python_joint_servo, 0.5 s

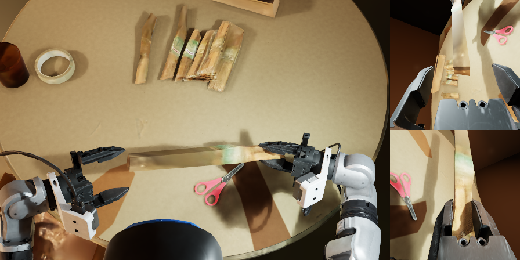R joints -25 -51 17 45 34 -76 75, 281 -171 164, 32 92 -24, 55 2 83, 26. L joints -1 41 15 -22 -7 -27 -70, 233 98 188, 40 -88 -24, -54 -2 -84, 84. Camera -3 3 851, 43 -5 -90, -2 -100 5
right.servo_j([-0.438, -0.883, 0.303, 0.784, 0.593, -1.334, 1.315])
right.gripper.move(0.026)
left.servo_j([-0.016, 0.721, 0.264, -0.378, -0.127, -0.475, -1.226])
left.gripper.move(0.084)

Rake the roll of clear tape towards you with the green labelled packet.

right.servo_j([-0.438, -0.883, 0.303, 0.785, 0.594, -1.334, 1.317])
right.gripper.move(0.000)
left.servo_j([-0.088, 0.665, 0.158, -0.383, -0.005, -0.421, -1.173])
left.gripper.move(0.059)
